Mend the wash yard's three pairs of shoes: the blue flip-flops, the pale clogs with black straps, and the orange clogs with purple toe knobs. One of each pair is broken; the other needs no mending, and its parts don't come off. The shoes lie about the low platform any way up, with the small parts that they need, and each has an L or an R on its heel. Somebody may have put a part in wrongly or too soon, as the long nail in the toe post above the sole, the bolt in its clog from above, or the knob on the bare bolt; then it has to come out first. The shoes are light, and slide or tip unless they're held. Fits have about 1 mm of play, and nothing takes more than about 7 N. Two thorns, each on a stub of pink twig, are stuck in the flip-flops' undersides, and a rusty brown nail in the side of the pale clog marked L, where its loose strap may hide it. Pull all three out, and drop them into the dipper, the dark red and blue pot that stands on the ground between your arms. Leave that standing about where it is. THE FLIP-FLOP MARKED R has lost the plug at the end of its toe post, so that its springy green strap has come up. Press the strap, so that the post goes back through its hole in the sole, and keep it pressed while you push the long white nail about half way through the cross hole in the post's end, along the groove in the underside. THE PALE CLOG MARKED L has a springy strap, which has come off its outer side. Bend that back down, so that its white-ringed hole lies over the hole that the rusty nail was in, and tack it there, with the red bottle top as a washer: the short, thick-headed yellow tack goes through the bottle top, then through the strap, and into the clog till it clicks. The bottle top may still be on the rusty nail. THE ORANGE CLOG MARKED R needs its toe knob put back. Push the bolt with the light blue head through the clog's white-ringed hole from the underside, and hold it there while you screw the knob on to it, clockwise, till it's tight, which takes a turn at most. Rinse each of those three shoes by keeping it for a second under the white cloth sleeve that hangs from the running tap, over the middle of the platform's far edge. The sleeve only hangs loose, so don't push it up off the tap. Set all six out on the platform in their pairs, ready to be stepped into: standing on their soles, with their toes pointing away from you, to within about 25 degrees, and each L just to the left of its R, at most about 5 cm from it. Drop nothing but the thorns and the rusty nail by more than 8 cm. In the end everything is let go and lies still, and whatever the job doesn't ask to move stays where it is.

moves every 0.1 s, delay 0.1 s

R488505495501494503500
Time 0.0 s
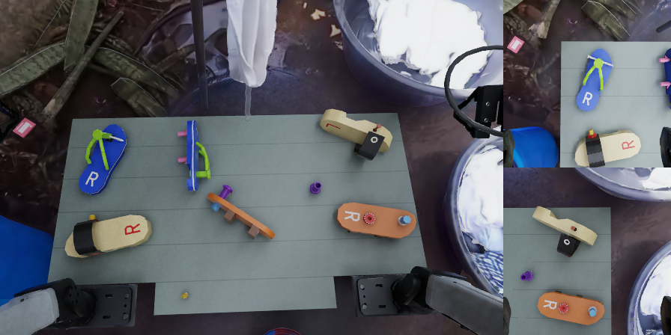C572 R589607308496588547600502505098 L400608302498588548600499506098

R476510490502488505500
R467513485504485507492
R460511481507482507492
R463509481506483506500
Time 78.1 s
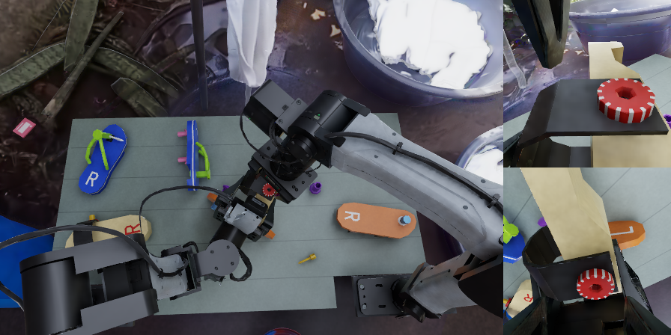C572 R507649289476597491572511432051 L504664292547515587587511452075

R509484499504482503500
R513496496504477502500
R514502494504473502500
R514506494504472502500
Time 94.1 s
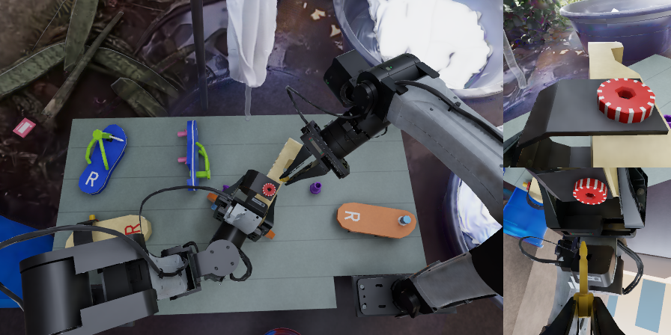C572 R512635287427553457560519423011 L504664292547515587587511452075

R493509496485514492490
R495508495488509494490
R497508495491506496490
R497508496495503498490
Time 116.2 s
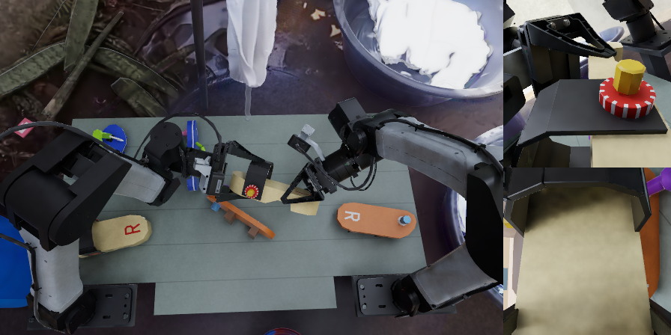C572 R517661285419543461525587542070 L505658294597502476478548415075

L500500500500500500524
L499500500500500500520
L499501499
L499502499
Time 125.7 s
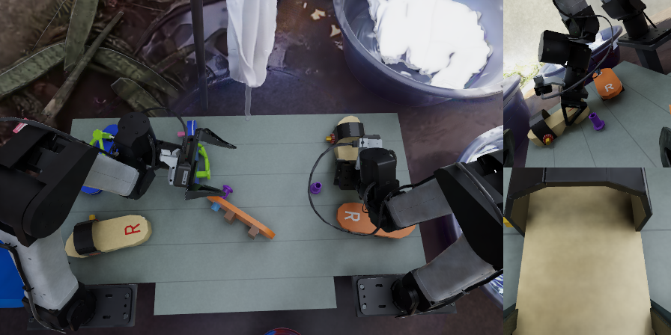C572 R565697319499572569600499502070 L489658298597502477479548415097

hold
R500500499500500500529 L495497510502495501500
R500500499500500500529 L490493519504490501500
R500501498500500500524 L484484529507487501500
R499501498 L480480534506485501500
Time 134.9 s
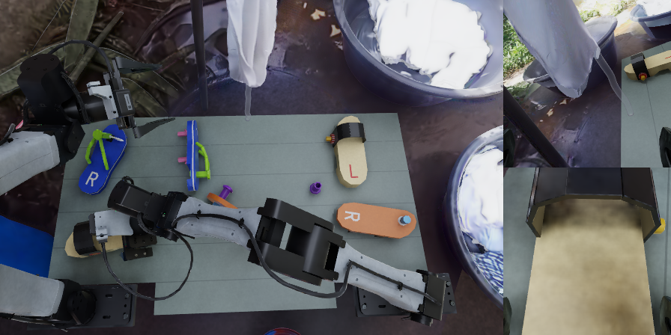C572 R422696269430570483474499597097 L460636331594512531522548415097

R501505501499502498500
R502503500499502498500
R502502500499502498500
R502503500499502498500
R502502500499502498500
R502502501499502498500
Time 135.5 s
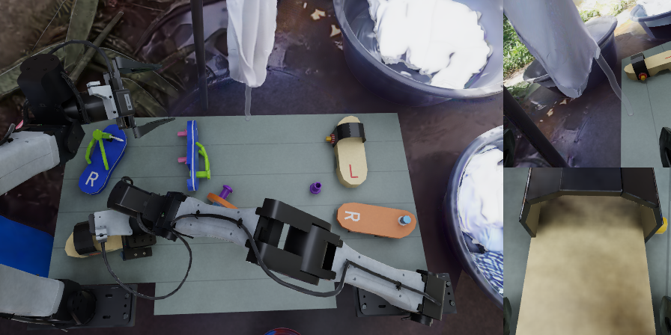C572 R422697269431570482475499597097 L460636331594512531522548415097

hold
hold
hold
R500501501500501500460
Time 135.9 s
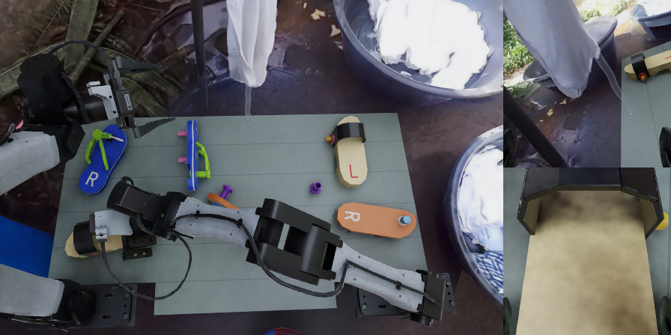C572 R422697269431571483476500597097 L460636331594512531522548415097

R500500500500500500460
R500500500500500500460
R500500499500500500460
R500500499500500500460
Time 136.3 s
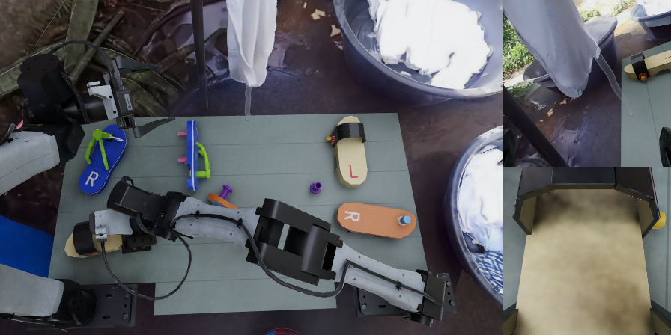C572 R422697270431571483476500597070 L460636331594512531522548415097

R500500499500500500460
R500500499
R501501499
R501500500
hold
R499486500501499501490
R497471501503499503490
R509465508504499501490
R521459514504500498490
R520460514504500499490
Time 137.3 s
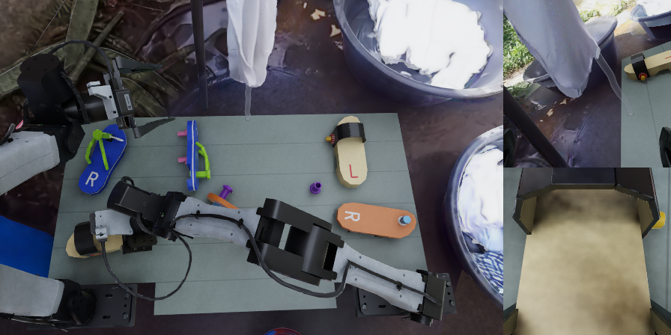C572 R425696269434574483477501597070 L460636331594512531522548415097

R527449517506500501490
R536438522507500503490
R541433525508502504490
R522437524507501507490
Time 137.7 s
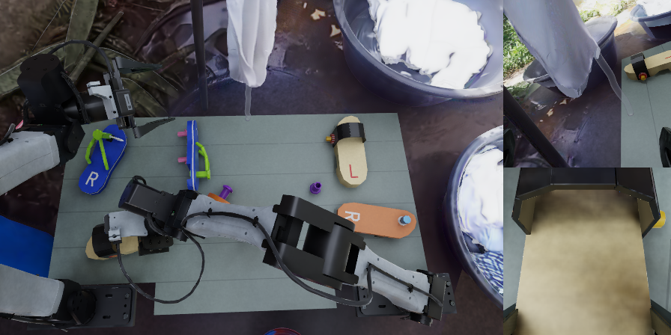C572 R439692270441580485478502597070 L460636331594512531522548415097

R517439521507501508490
R523444517507501507490
R521451514505501506490
R523449518506502507490
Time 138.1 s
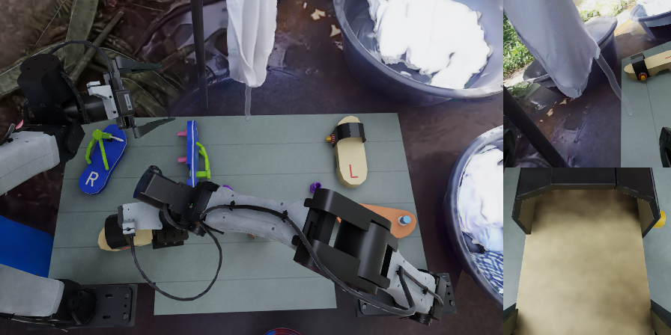C572 R446684273442580489480498598070 L460636331594512531522548415097

R527448520506504508490
R535447521507505508490
R523450519506503509490
R523452519506503508490
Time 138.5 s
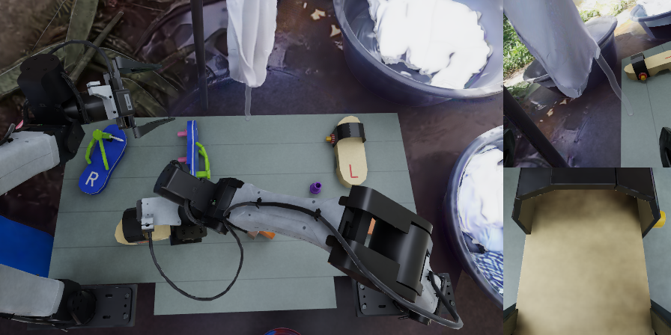C572 R457678276442581495485496599070 L460636331594512531522548415097

R528455518506504507490
R537457518506505506490
R527459517506504507490
R527460517507505508490
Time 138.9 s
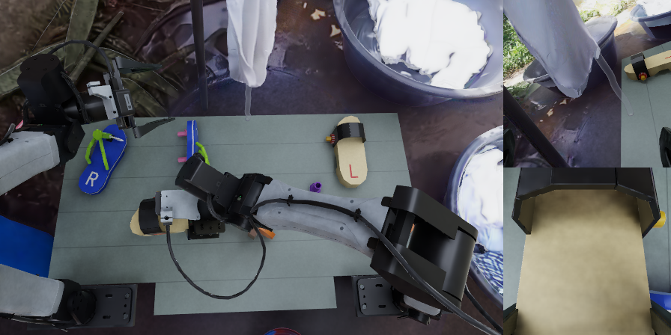C572 R467673279442581500490494599070 L460636331594512531522548415097

R532463516506505507490
R540463516506506506490
R528464517506505506490
R529466516506505506490
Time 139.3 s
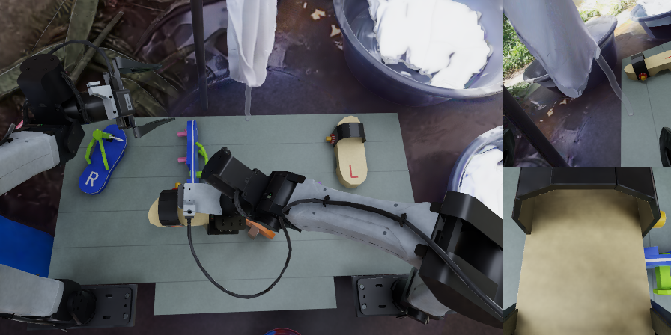C572 R478669282442581506497491600070 L460636331594512531522548415097

R534469514506505506490
R543470515506507505490
R530471514506505505490
R529472514506505506490
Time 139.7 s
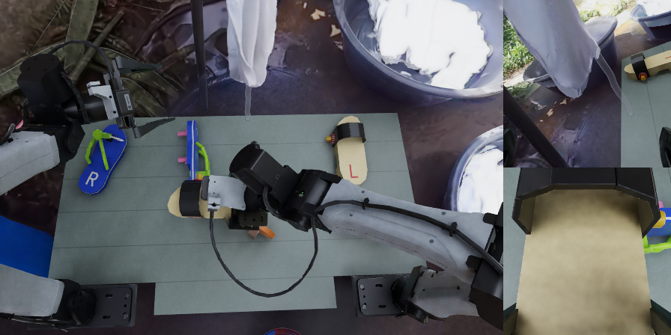C572 R489665285442581512504489599070 L460636331594512531522548415097

R534475513506506506490
R543475514506508505490
R530475512506505505490
R530476512506505506490
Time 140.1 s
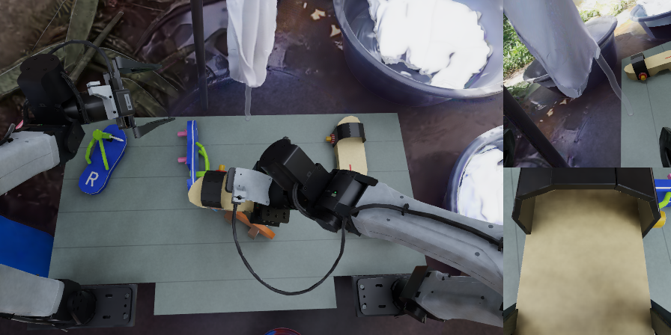C572 R500662288443580518513487598070 L460636331594512531522548415097

R535479511505505506490
R541480511505507506490
R541478511505507507490
R540479510506507507490
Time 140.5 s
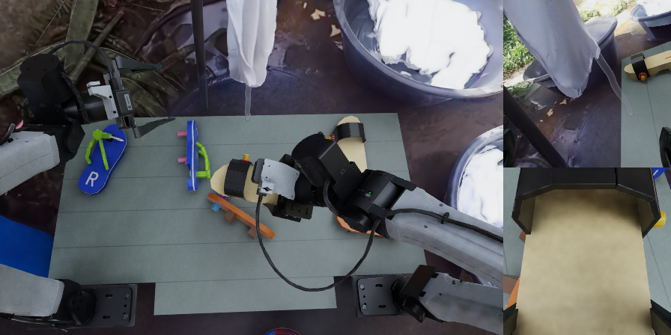C572 R512659291444579525523485596070 L460636331594512531522548415097

R541482510505507507490
R540485510505507506490
R540486510505508506490
R539487509506507506490
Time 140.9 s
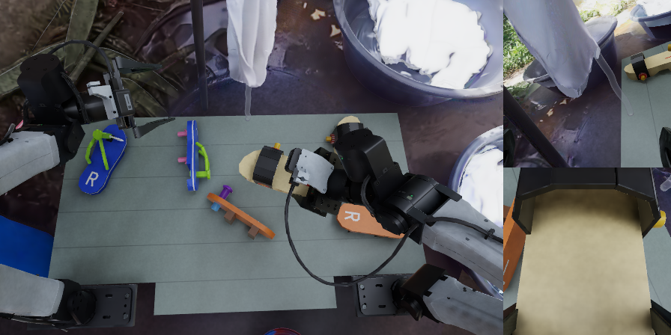C572 R526657295446577534536484592070 L460636331594512531522548415097

R540488510506508507490
R540490510506508507490
R539491509505509506490
R537493509505509506490
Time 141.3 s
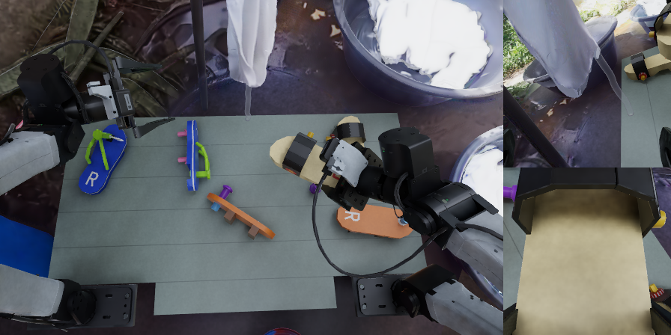C572 R541657300449574544550483585070 L460636331594512531522548415097

R537493510506510506490
R537494511507510506490
R536497512506511506490
R535501512504512506490
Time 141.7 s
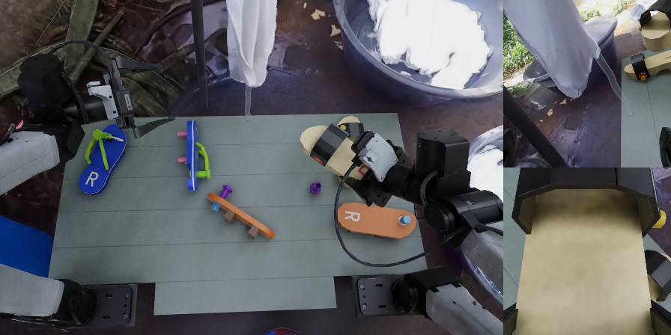C572 R555658304456572553565484575070 L460636331594512531522548415097

R532504509503511505490
R533506509502512505490
R534507510502514506490
R528505508502512505490
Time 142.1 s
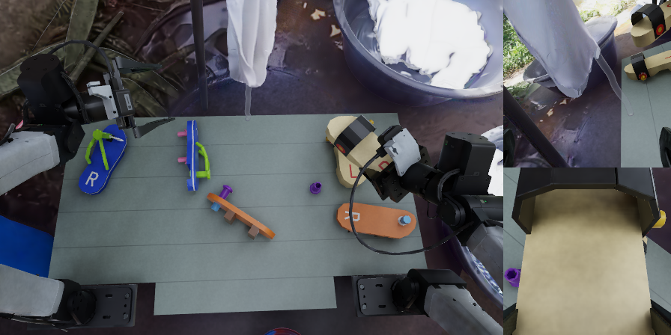C572 R568662309464571561578486561070 L460636331594512531522548415097

R528506507502513505490
R531509508502515505490
R529508507501514504490
R530512506500516504490
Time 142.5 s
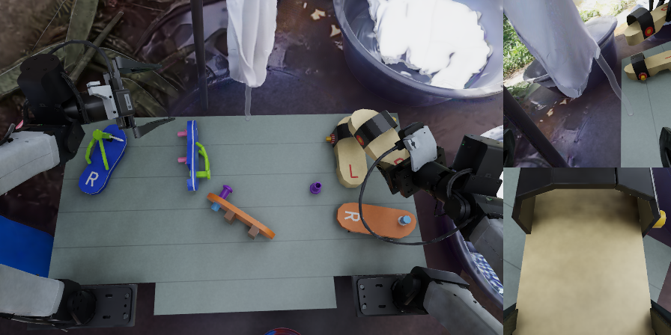C572 R578666312473571566587489548070 L460636331594512531522548415097

R532514507501519504490
R528512505501517504490
R528517503499519505490
R530520505499521505490
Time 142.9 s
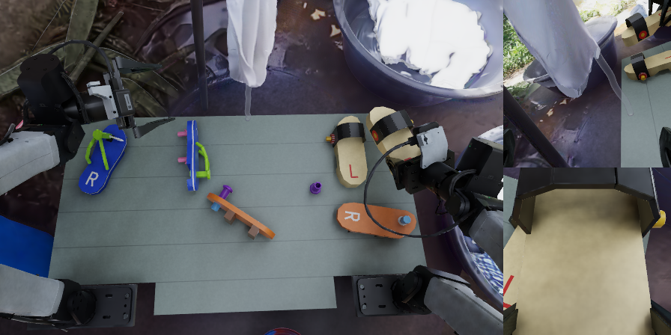C572 R587671314483570569594491532070 L460636331594512531522548415097

R524515503499517504490
R518523500498518505490
R513528503499519505490
R510524501498516504490
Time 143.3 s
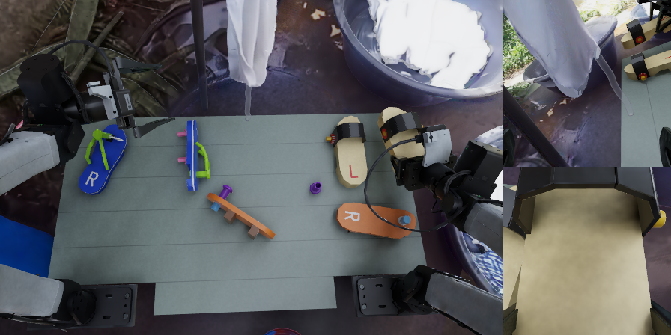C572 R594679317494570571599494514070 L460636331594512531522548415097

R501526497497512504490
R496521501500508503490
R494520503500507503490
R495516498499506503490
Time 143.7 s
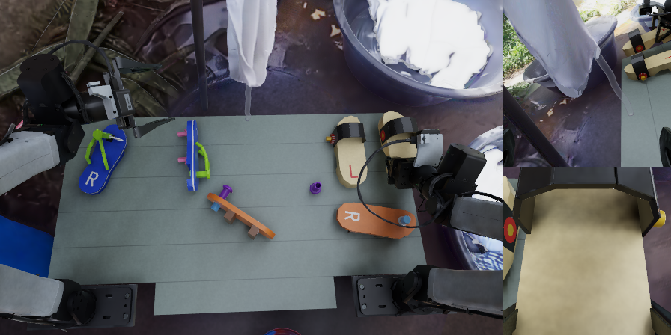C572 R593689317498573568600498505070 L460636331594512531522548415098

R497511500501504502490
R498507504503502500490
R497507505503500500490
R497506503
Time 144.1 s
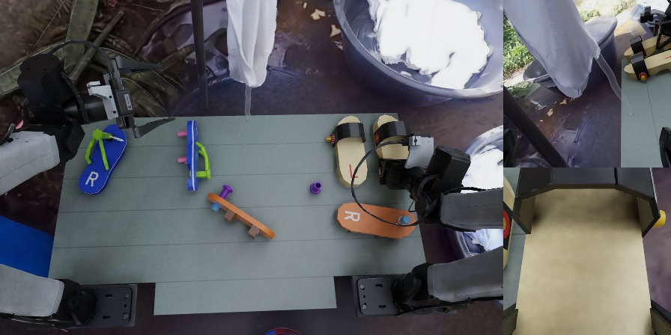C572 R591694318499573568600499503070 L460636331594512531522548415098

R498503503503500500490
R499502503503500500490
R500502502
R500504500
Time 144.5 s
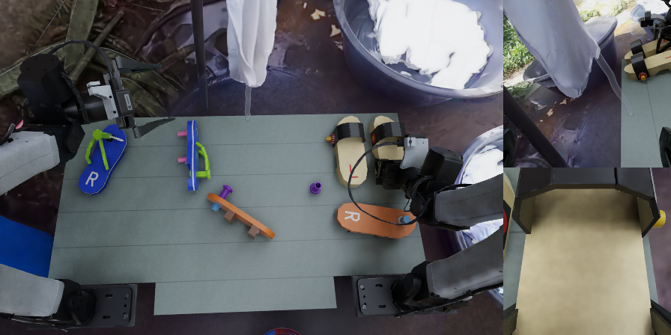C572 R591696319498573568600500503070 L460636331594512531522548415098

hold
hold
R500499498
R500499498
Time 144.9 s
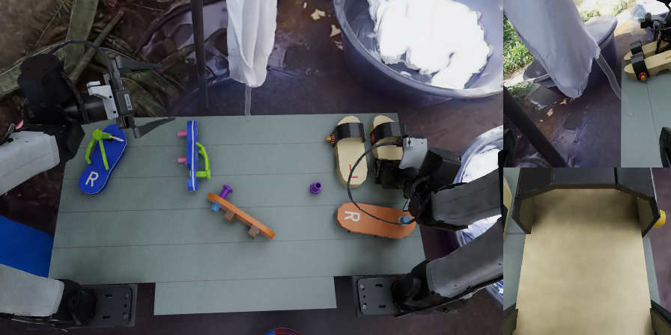C572 R591697320498572570600499503070 L460636331594512531522548415098

R500499497
R500500498
hold
hold
hold
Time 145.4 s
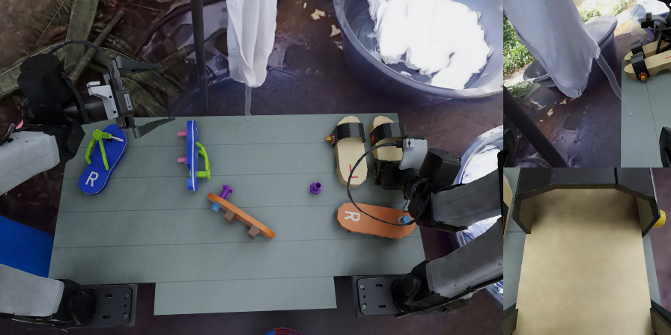C572 R591697319498572570600499503070 L460636331594512531522548415098

R500499500500500500514 L497499504499501500500
R500499500500500500514 L495498508
R500494500502499500512 L492491513
R500488501503497500500 L490485514503500500500
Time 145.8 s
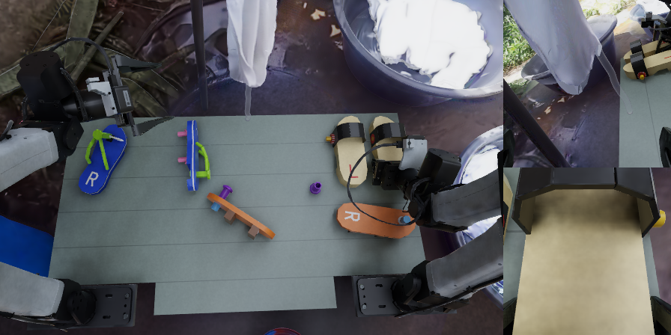C572 R591697319498572570600500503082 L458636333594513531522545413098

R502481494503498500500 L493486510504500500500
R503475488503498499500 L496491505503500500500
R506471479502503498500 L499497501
R507470476501507497500 L500498501
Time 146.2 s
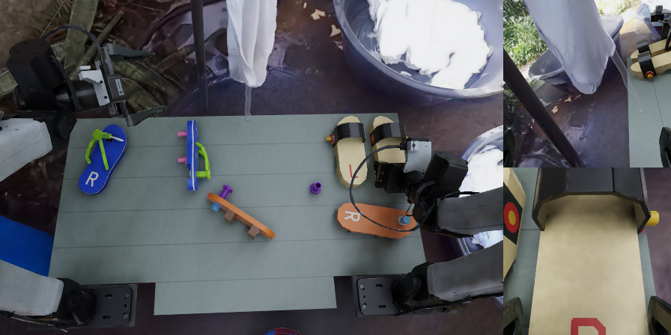C572 R590691314497572570600501504082 L456633335594512532523546414098

R500470481502511497500 L500497501
R494472487502515497500 L499497501
R483475497503512498491
R479476505505511500491
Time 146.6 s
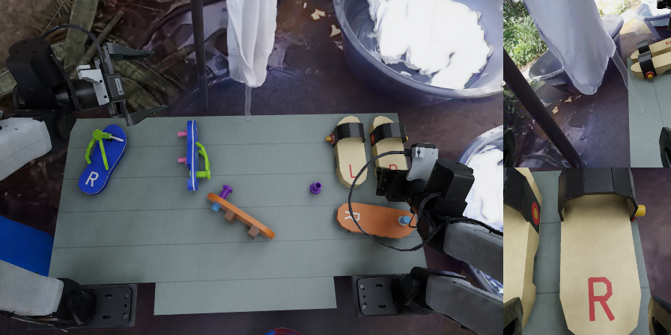C572 R585682309502571571600499498079 L456632336594512532523547415098

R476477510506510500500
R485479511506509500500
R482479512506508500494
R475483509504506500494
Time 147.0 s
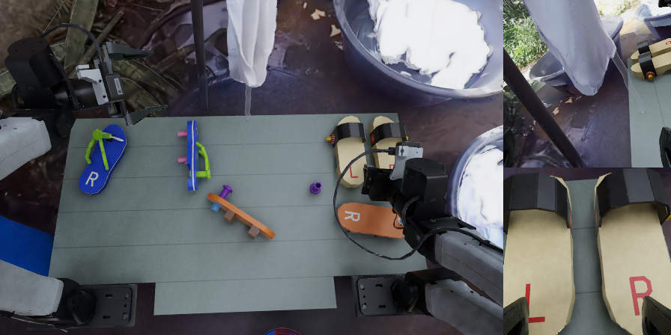C572 R576679309503570572600500495071 L456632336594512531522547415098

R466485507503505501500
R478487508503506501500
R478487508503506501494
R473487507503505500494
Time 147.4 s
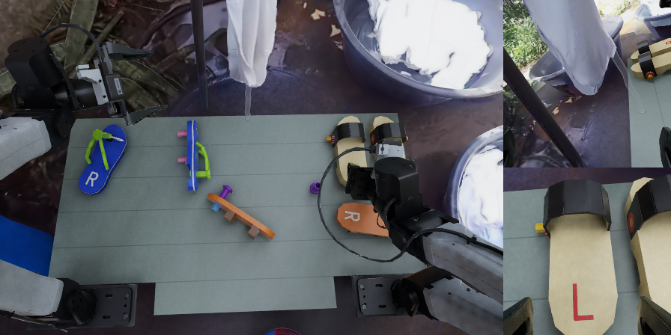C572 R565678309501570571600502497066 L456632336594512531522547415098

R463485507503503501500
R475486507503504501500
R475487507503504501494
R470488506503504500494
